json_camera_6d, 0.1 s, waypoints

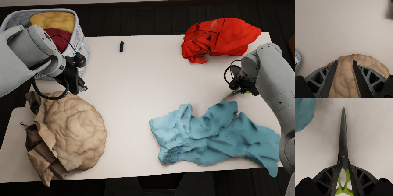R 402 -36 869, 14 35 93, -50 -78 37, 17. L -236 -46 718, 20 31 93, 48 80 -37, 32. Camera 845, -6 -39 -92
{"right": {"position": [0.402, -0.036, 0.869], "rotation": [-0.854, 0.515, -0.068, -0.502, -0.784, 0.365], "gripper": 0.017}, "left": {"position": [-0.236, -0.046, 0.718], "rotation": [0.853, -0.522, -0.015, 0.481, 0.796, -0.367], "gripper": 0.032}}

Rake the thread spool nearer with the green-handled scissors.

{"right": {"position": [0.400, -0.051, 0.846], "rotation": [-0.852, 0.519, -0.074, -0.509, -0.785, 0.352], "gripper": 0.000}, "left": {"position": [-0.236, -0.046, 0.718], "rotation": [0.856, -0.517, -0.016, 0.475, 0.798, -0.370], "gripper": 0.031}}
